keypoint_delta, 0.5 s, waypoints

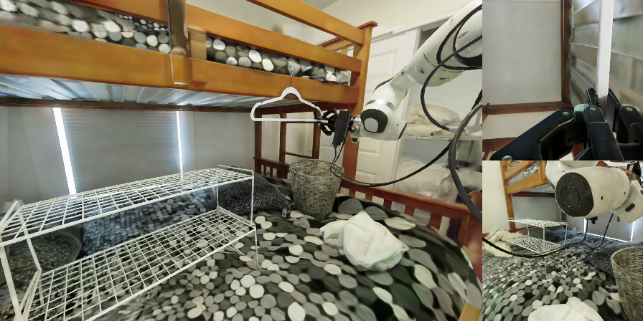R 380 -3 958, -61 -12 78, 8 -99 -9, 11. Camera 539, 0 20 98, 100 1 0

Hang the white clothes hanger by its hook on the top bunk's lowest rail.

R496526508500483498499505499
